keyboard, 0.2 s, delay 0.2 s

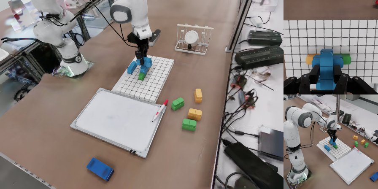R -51 598 785, -1 100 0, -40 0 -91, 30. Camera 722, -8 76 65, 99 11 0

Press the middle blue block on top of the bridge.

> f5 x30
